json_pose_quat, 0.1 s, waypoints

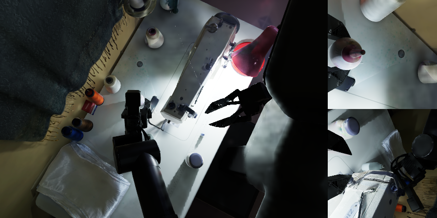R 96 -31 180, 59 63 -51, 70 -71 -6, 37. L 364 12 25, 30 -54 -79, -88 -47 -2, 47. Camera 179 149 1000, 8 -16 -98, -88 -47 0
{"right": {"position": [0.096, -0.031, 0.180], "rotation": [0.214, -0.809, -0.317, -0.446], "gripper": 0.037}, "left": {"position": [0.364, 0.012, 0.025], "rotation": [0.160, 0.808, -0.492, 0.284], "gripper": 0.047}}

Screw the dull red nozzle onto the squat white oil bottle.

{"right": {"position": [0.088, -0.028, 0.155], "rotation": [0.227, -0.804, -0.307, -0.455], "gripper": 0.036}, "left": {"position": [0.364, 0.013, 0.021], "rotation": [0.158, 0.808, -0.492, 0.281], "gripper": 0.002}}
